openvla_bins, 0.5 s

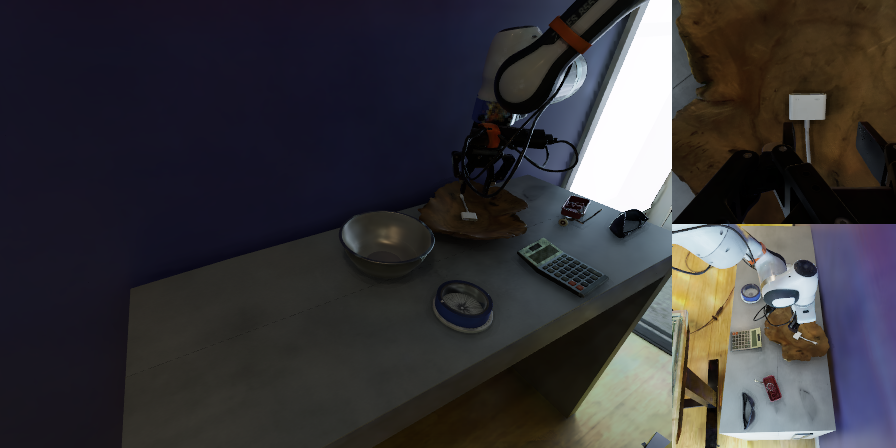R 343 -84 810, 0 84 54, -99 -8 13, 50. Camera 458, -1 -85 -53

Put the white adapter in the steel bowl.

131 153 144 128 127 127 143
